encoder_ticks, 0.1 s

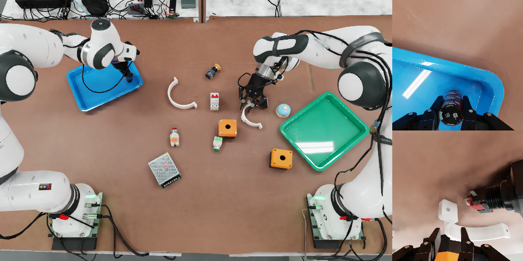R joints 13 41 9 -103 31 109 33, 416 -200 32, -65 33 -69, -47 -88 2, 33. L joints 3 33 -18 -114 18 144 20, 588 374 42, -1 1 -100, -73 -68 0, 32. Camera -76 2 1064, 35 3 -94, 1 -100 -3
2200,2514,2155,874,2398,3289,2418,33,2081,2418,1842,754,2247,3683,2272,32

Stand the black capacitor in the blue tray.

2201,2527,2155,882,2399,3304,2411,33,2078,2427,1845,752,2250,3702,2265,0
